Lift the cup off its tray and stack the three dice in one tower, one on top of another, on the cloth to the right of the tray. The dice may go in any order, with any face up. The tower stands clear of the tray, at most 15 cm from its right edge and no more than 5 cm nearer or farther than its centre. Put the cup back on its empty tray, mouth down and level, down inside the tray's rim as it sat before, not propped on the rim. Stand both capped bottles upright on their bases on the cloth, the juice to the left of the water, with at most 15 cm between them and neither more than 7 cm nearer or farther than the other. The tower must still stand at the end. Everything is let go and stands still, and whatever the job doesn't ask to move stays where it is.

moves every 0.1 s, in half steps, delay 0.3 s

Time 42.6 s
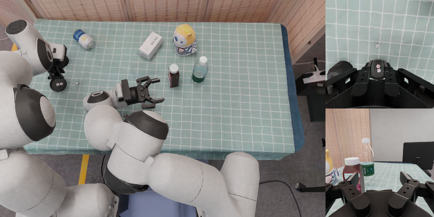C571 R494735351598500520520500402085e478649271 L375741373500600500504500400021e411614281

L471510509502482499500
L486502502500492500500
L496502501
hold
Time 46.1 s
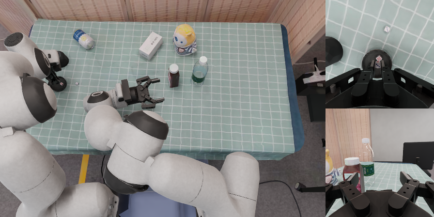C571 R494735351598500520520500402085e478649271 L366755375500600500529500404011e408622290

L545528483
L528520490
L509504495
hold
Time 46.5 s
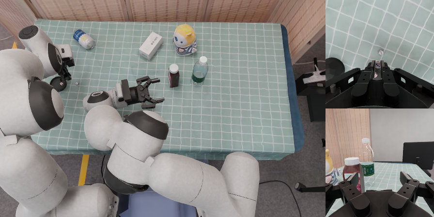C571 R494735351598500520520500402085e478649271 L382751375500600499529499404011e413618287

hold
hold
hold
hold
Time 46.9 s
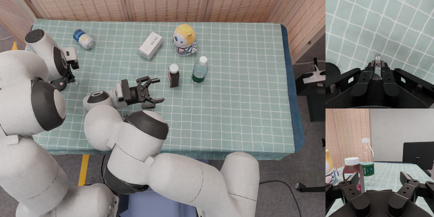C571 R494735351598500520520500402085e478649271 L385753374500600500529500404011e414618287

L500514500
L501526502
L501534504
L502526506
L501516504
L501512502
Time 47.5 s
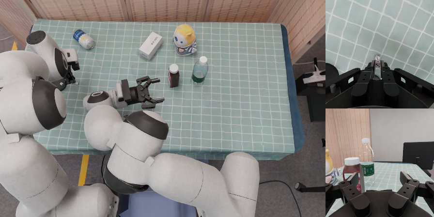C571 R494735351598500520520500402085e478649271 L385756374499600499529500404011e414619288

L501516502
L501514504
L501510504
L501508504
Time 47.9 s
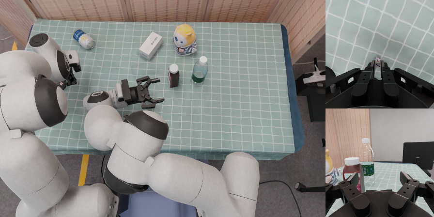C571 R494735351598500520520500402085e478649271 L385760374499600499529500404011e414621290

L501508502
L501510502
L501504502
L501502504
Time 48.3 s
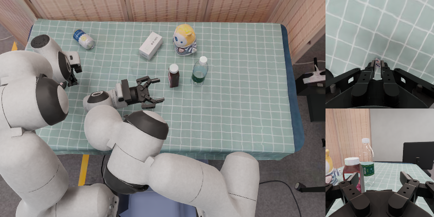C571 R494735351598500520520500402085e478649271 L385761374499600499529500404011e414622291

hold
hold
hold
hold
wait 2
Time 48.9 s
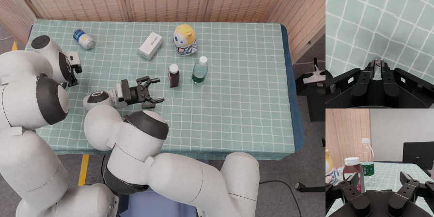C571 R494735351598500520520500402085e478649271 L385762374500600500529500404011e414622292

L500500500500502500514
L500500500500502500507
L500498500500500500507
hold
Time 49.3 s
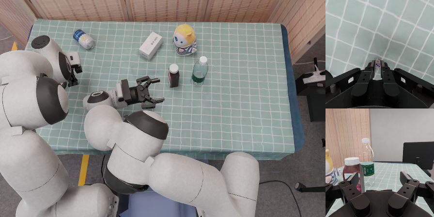C571 R494735351598500520520500402085e478649271 L385762374500600500528500404011e414622292

L500482500
L501468498
L495458497500514500500
L488464495498526501500
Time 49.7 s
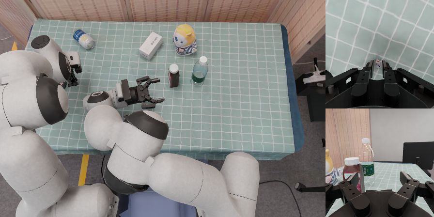C571 R494735351598500520520500402085e478649271 L385762375500600500528500404018e414622292

L474478495500538500500
L466484498500548500500
L458492498500550500500
L456500499500548500500
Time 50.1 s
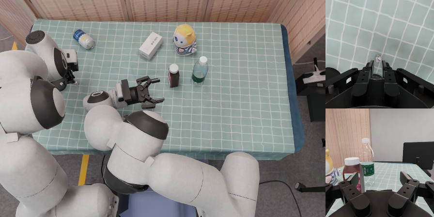C571 R494735351598500520520500402085e478649271 L383755375500600500515500401018e413619288

L454506501500548500500
L452512500500550500500
L458508500500544500500
L466504500500536500500
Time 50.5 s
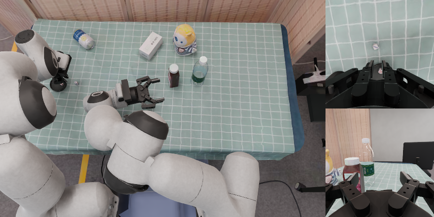C571 R494735351598500520520500402085e478649271 L375754374500600500479500402018e408619287

L479500500500526500500
L486498502500518500500
L494500500500510500500
hold
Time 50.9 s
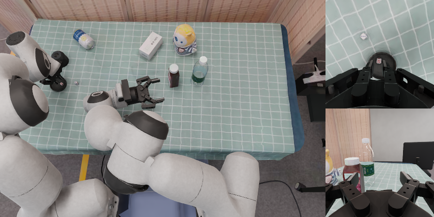C571 R494735351598500520520500402085e478649271 L367755374500600500451500413018e403621288

hold
hold
hold
hold
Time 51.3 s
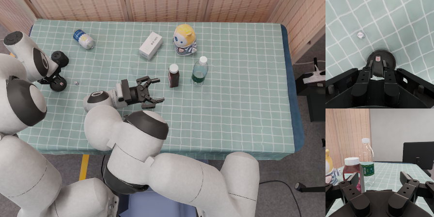C571 R494735351598500520520500402085e478649271 L365755374500600500446500416018e402621288

L498516501498502501500
L499526502498504501500
L499528502
L499520504
L499512502
L499514502
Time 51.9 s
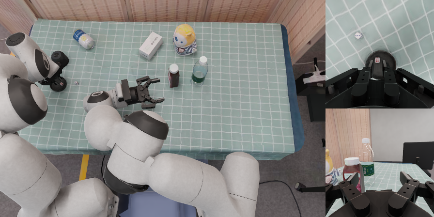C571 R494735351598500520520500402085e478649271 L365758374500600499444499417018e401623289

L501514502
L501512502
L501510502
L499514502
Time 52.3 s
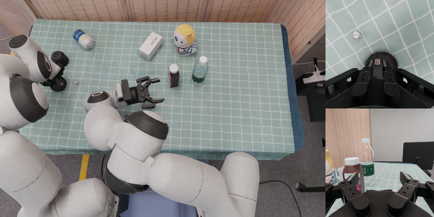C571 R494735351598500520520500402085e478649271 L365762374500600499444499417018e401625291

L499512502
L499506502
hold
hold
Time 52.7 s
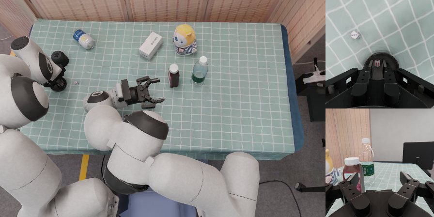C571 R494735351598500520520500402085e478649271 L365764374500600499444499417018e400626292

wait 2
L502500499500502500482
L502500499500502500482
L500500500500500500485
L499502498500500500489
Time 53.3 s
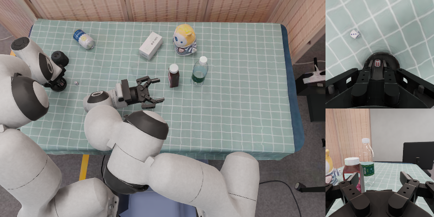C571 R494735351598500520520500402085e478649271 L365764374500600499444499417016e400626292

L500484500500500500489
L502468499500500500489
L523442500
L544432500
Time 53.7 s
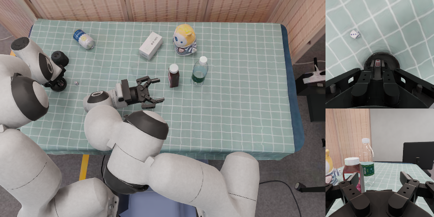C571 R494735351598500520520500402085e478649271 L365764374500600499444499417011e400626292

L575450501
L587474499
L568492499
L542490502
